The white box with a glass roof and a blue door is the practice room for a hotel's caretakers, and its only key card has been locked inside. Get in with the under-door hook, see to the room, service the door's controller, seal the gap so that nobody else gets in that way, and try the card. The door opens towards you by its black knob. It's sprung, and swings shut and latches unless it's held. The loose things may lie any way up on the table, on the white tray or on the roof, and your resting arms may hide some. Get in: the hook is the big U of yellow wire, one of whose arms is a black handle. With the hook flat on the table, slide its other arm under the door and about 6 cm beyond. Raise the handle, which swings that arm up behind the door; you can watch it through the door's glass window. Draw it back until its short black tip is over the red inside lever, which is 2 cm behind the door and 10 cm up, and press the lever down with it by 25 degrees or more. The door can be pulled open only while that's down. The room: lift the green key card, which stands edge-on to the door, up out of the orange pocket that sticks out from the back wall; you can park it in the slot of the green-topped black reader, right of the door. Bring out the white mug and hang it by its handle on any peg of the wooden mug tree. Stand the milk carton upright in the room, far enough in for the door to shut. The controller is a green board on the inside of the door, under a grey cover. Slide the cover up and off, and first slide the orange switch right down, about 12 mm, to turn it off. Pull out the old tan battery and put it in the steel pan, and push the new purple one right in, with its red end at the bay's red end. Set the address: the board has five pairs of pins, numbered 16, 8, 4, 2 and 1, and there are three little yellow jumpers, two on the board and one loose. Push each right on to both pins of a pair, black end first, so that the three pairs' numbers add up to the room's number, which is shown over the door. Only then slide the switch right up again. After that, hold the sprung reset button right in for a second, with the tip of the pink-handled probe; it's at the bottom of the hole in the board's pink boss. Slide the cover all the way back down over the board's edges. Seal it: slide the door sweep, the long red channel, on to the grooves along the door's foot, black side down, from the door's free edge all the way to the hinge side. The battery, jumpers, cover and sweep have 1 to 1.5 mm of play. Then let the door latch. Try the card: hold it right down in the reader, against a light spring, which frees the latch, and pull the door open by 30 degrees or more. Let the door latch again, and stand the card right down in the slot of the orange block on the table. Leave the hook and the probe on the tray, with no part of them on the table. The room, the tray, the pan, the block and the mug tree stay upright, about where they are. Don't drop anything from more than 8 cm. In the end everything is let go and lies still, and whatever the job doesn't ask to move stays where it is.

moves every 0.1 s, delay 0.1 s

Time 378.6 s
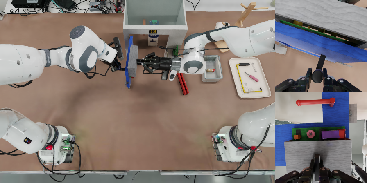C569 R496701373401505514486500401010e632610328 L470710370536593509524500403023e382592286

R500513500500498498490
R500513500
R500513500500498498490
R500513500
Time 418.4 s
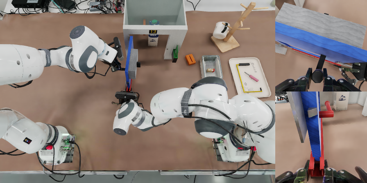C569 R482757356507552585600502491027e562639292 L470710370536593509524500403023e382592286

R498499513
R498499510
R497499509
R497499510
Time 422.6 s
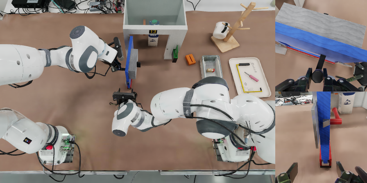C569 R477751350503551586600502495077e563636290 L470710370536593509523500403023e382592286

R517479468499504500500
R518488481499505500500
R519495491499505500500
R518499496498505500500
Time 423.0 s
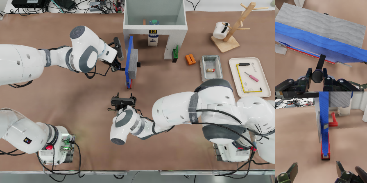C569 R477745343503550586600502496077e564633287 L470710370536593509523500403023e382592286

R518501497498505500500
R517500497498505500500
R517500497498505500500
R516500497498505500500
R516500498498505500500
R516500498498505500500
R516500498498505500500
R516500498498505500500
R516500497499505500500
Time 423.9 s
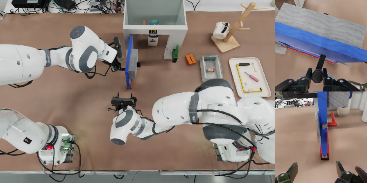C569 R478746343504551586600502494077e564632286 L470710370536593509523500403023e382592286

R514499498499503500500
R510498498
R507498498
R506498498
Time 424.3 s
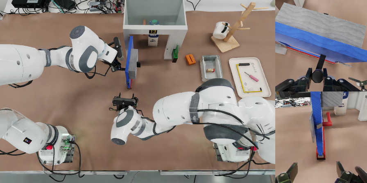C569 R480746342506551586600501493077e565632286 L470710370536593509523500403023e382592286

R505499498
R505500498
R505500498
R504500498
R504500498
R504500499
R503500499
R503500499
R503500499
R503500499
R503500499
R502499499
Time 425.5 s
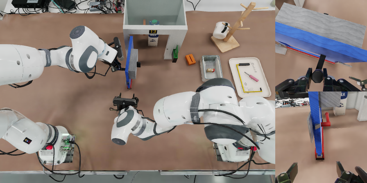C569 R481746342506551586600502492077e565631286 L470710370536593509523500403023e382592286

hold
hold
hold
hold
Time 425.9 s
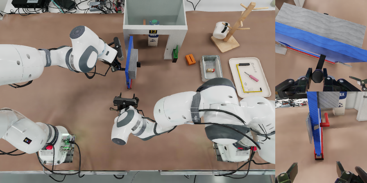C569 R481745342506551586600502492077e565631286 L470710370536593509523500403023e382592286

hold
L510499498500498500490
L521499495500496500490
L539499493500493500490
L555499493500491500490
L567499497500491499490
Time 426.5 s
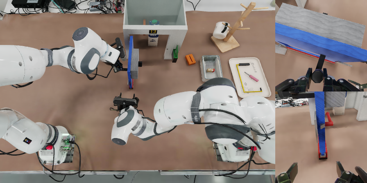C569 R481745342506551585600502492077e565630286 L474710369535593511529500404023e383592286

L575499501500491498490
L580500509500491498490
L583500515500491497490
L585500524499491496490
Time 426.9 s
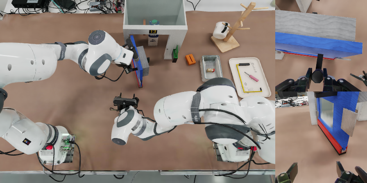C569 R481745342506552585600502492077e566630286 L488710368531594515539502408022e389594292

L584500532499491496490
L581500540500491496490
L578500547500490496490
L571500553501491495490
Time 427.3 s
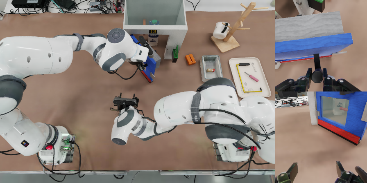C569 R481745342506552585600502492077e566630286 L504710373528594517548501412022e397599300

L565501557501491495490
L557501558502492495490
L551501559502493495490
L544501557503494495490
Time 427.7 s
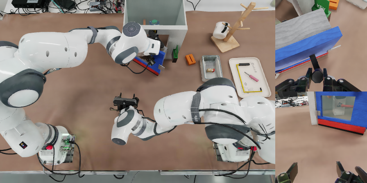C569 R481745342506552585600502492077e566630286 L516710381527595518555501416022e406606308

L538501556503495495490
L532502551503495495490
L527502547503496496490
L523502543503496496490
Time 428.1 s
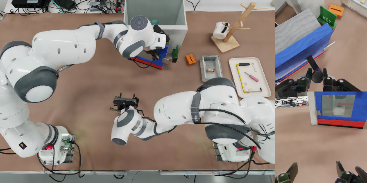C569 R481745342506552585600502492077e566630286 L523710389527594519558500418022e412612312

L520502540503497496490
L518502537503497496490
L516502534503497496490
L514502530503498497523
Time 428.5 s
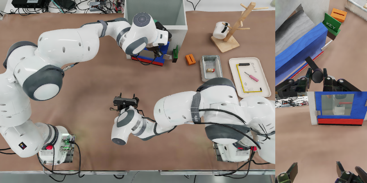C569 R481745342506552585600502492077e566630286 L525710394527594519559500419023e414615315

L513502527503498497523
L511502525503498497523
L509506522502499498514
L505514518
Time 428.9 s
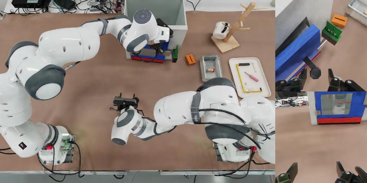C569 R481745342506552585600502492077e566630286 L528706397529593521560499420046e415616315

L504519516
L504520516
L505520515
L505520515
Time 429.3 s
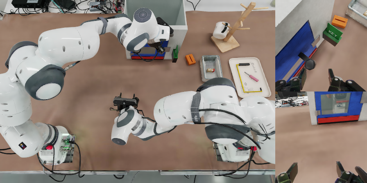C569 R481745342506552585600502492077e566630286 L528705397529593521560500420046e415616315

L505520515
L505520516
L505519515
L506518515
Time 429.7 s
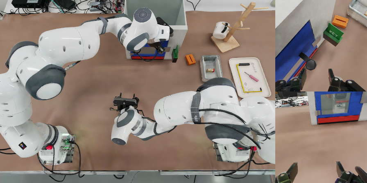C569 R481745342506552585600502492077e566630286 L527706398529593521561500420046e415616316

L507516515
L507514515
L507514516501500499500
L506514515
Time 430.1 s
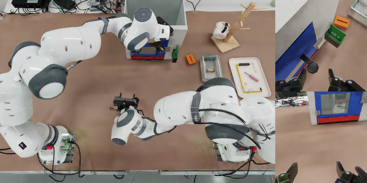C569 R481745342506552585600502492077e566630286 L528707400529593522561500421046e416618317

L505515515
L505515512
L504515511
L503515509
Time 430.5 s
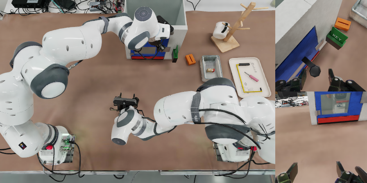C569 R481745342506552585600502492077e566630286 L529707402529593522561500421046e416619317

L503515508
L503515508
L503514508
L503514508
L503515508
L502515508
L502515508
L502515508
L502515508
L502515508
L503513507
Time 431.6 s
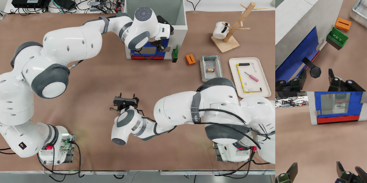C569 R481745342506552585600502492077e566630286 L529708402529593522562500421046e417619318

L503509506
L503504504
L503500503
L502497502
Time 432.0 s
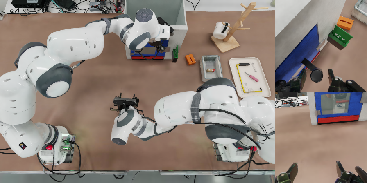C569 R481745342506552585600502492077e566630286 L529711403528593522562500421046e418621319

L501497502
L501498501
hold
hold
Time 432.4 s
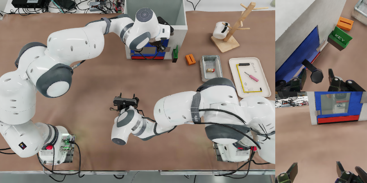C569 R481745342506552585600502492077e566630286 L529711404529593522562500421046e418621319

R512496501499498496460
R523491502498497492460
R547482504496493484460
R567472505494490478462
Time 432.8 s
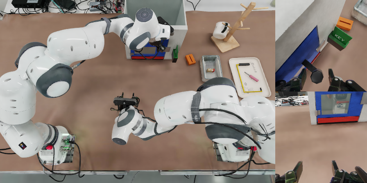C569 R483745343507552585600497493052e567629287 L529710404529593522561500421046e418621319

R585463505492487473477
R597456505490486471486
R603454504489485470500
R605454503489485469500
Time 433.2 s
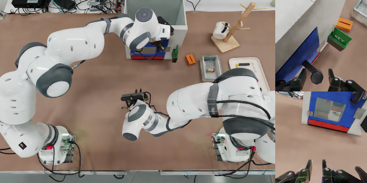C569 R502738346512555583595471506022e578616288 L530710404529593523561500421046e418621319

R605454502489484468500
R604455502489482466500
R591457503488480465500
R577459505486478465500
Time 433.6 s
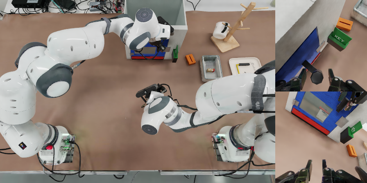C569 R529726348519558579577442524022e598600286 L530710404529593523561500421046e418621319

R550464508484477465500
R528468511483476465500
R498475515481474466500
R477481518479473466500
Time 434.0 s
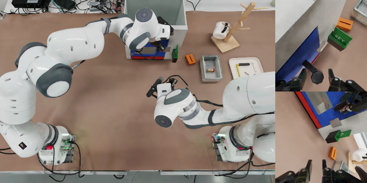C569 R544715351524562575542424549022e614593282 L530711404529593523561500421046e418621319

R468487524478471467500
R466491531477470467500
R483498539477468469500
R501504546477468470500
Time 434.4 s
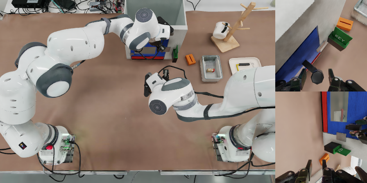C569 R537709358525570567491433574022e615593284 L529711404529593523561500421046e418621319

R529507553478466474500
R550507556479465476500
R563504555480464479500
R571500550481462481500
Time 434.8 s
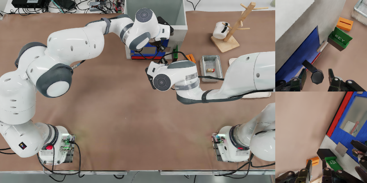C569 R546712377523578558448459575022e617593287 L529711404529593523561500421046e418621319

R561493540484462484500
R548489531486463486500
R526486520489464488500
R509484513491465489500
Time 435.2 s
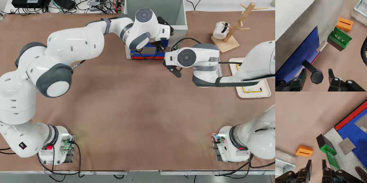C569 R562711390517583553421479557022e624592288 L530711404529593522561500421046e418621319

R498485509493468491500
R494486508494471492500
R492486509495474493500
R491486510496477494500
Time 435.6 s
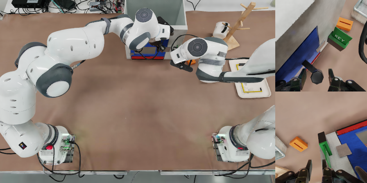C569 R562708393508586550405492529022e627591287 L530711404529593522561500421046e418621319

R490488512497479495500
R490492512497482496500
R492499513498486497500
R493506514498489497500
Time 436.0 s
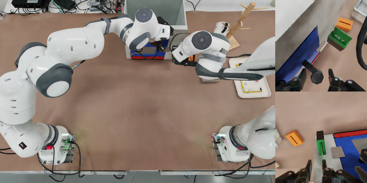C569 R560705396503588548400498509022e627591288 L530711404529593522561500421046e418621319

R494512514499493498500
R494516514499496499500
R494516513
R495513513
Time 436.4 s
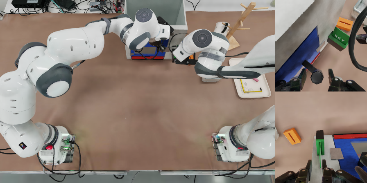C569 R560708397501588547400500502022e626592290 L530711404529593522561500421046e418621319

R496508511
R497504510
R498501508
R499499507
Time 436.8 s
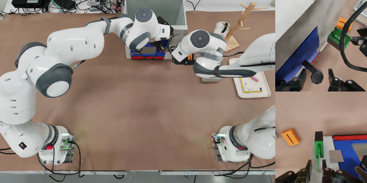C569 R559710399501588547400500502022e624593292 L530710404529593522561500421046e418621319

R499499507
R499499507
R499499507
R499500506
R499500506
R499500506
R499501505
R498501505
R498501504
R498501504
R498501504
R498501504
R498501504
R499501504
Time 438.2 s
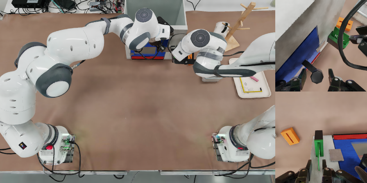C569 R559710400501588547400500502022e623593292 L529710404529593522561500421046e418621319

R499501503
hold
hold
hold
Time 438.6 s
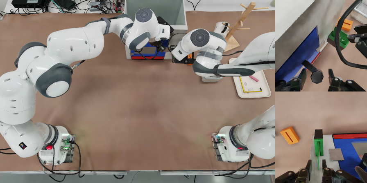C569 R559710401501588547400500502022e623593293 L529710404529593522561500421046e418621319

hold
hold
hold
hold
